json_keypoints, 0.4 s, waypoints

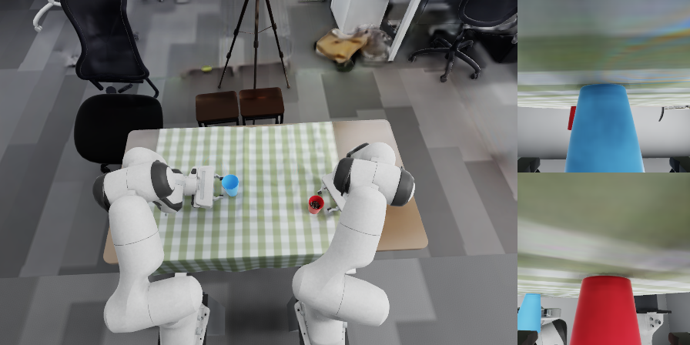R 427 -341 48, -34 89 -31, -93 -36 -1, 78. L 513 124 58, -1 -98 -19, 100 -1 1, 78. Camera -95 -43 1261, 49 -1 -87, -4 -100 -2
{"right": {"points": [468.3, -447.2, 84.5, 472.8, -322.9, 48.4, 381.8, -358.1, 47.4]}, "left": {"points": [514.3, 242.2, 80.7, 562.0, 123.7, 59.1, 464.0, 125.0, 57.8]}}

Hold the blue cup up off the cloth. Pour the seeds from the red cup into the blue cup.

{"right": {"points": [465.7, -445.5, 81.7, 472.2, -320.4, 48.6, 380.2, -353.9, 48.4]}, "left": {"points": [516.4, 241.7, 76.0, 565.4, 123.1, 57.8, 467.4, 123.0, 58.1]}}
